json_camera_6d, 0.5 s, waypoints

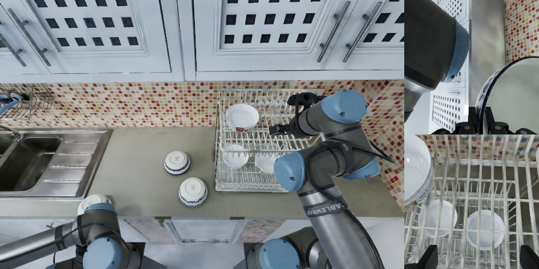R 311 -4 712, 0 17 99, 100 -3 0, 88. L -529 414 883, 30 -90 -30, 3 -31 95, 12. Camera 983, -2 -63 -78
{"right": {"position": [0.311, -0.004, 0.712], "rotation": [-0.031, -0.985, 0.171, 1.000, -0.031, 0.004], "gripper": 0.088}, "left": {"position": [-0.529, 0.414, 0.883], "rotation": [0.953, 0.295, 0.070, 0.027, -0.310, 0.950], "gripper": 0.012}}

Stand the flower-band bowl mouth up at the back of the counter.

{"right": {"position": [0.311, -0.004, 0.712], "rotation": [-0.031, -0.985, 0.171, 1.000, -0.031, 0.004], "gripper": 0.088}, "left": {"position": [-0.531, 0.396, 0.859], "rotation": [0.953, 0.294, 0.069, 0.028, -0.315, 0.949], "gripper": 0.000}}
